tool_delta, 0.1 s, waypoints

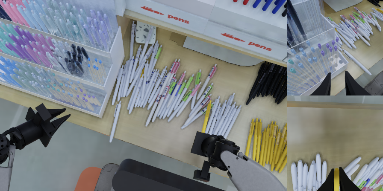R 184 1131 117, -12 96 25, -95 -19 25, 8. L -227 1011 185, 69 50 52, 60 0 -80, 20. Camera 1193, 0 97 23, 100 0 0

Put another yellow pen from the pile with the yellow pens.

R506424487500502500494 L501500500500500500501
